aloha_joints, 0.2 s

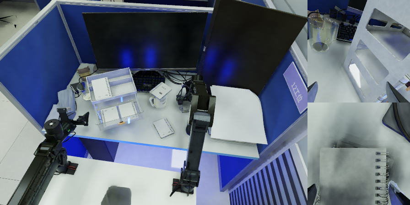R joints -1 117 87 -35 -9 -17, 483 -287 44, 39 13 -91, 32 -95 -1, 88. L joints 1 2 3 -10 10 -18, 240 274 128, 96 -17 -22, -9 -93 36, 89. Camera -257 -193 929, 62 10 -78, 15 -99 0
[0.025, 0.032, 0.047, -0.182, 0.179, -0.319, 1.00, -0.015, 2.046, 1.524, -0.608, -0.148, -0.298, 0.99]

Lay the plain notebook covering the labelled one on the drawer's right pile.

[0.025, 0.032, 0.047, -0.182, 0.179, -0.319, 1.00, -0.013, 2.045, 1.513, -0.600, -0.140, -0.291, 0.98]
